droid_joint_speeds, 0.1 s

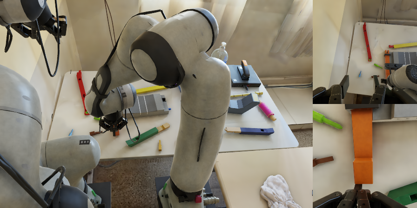R joints 57 9 -16 -151 21 152 19, 296 63 42, -14 3 -99, 5 -100 -3, 0. L joints 10 -63 -4 -139 -5 101 2, 312 223 530, 42 4 -90, 9 -100 0, 48. Camera -317 -1 922, 66 -13 -74, -12 -99 7

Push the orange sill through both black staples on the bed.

[-0.03, 0.02, 0.00, 0.04, 0.01, -0.01, -0.02, 1.00, 0.00, 0.00, 0.00, 0.00, 0.00, 0.00, 0.00, 0.46]
